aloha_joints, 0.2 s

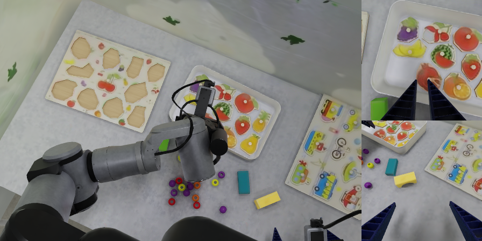R joints 18 -73 31 -137 -2 30 -45, 255 -217 82, 61 36 -71, 51 -86 0, 103. L joints -34 22 -43 -101 7 89 25, 416 103 43, 49 9 -87, 18 -98 0, 21. Camera 124 33 1119, 24 11 -96, 41 -91 0
[-0.596, 0.393, -0.754, -1.755, 0.128, 1.552, 0.432, 0.21, 0.318, -1.270, 0.547, -2.400, -0.036, 0.530, -0.790, 1.00]

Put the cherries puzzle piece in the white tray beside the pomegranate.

[-0.538, 0.534, -0.672, -1.887, 0.210, 1.558, 0.483, 0.24, 0.318, -1.270, 0.547, -2.400, -0.036, 0.530, -0.790, 1.00]
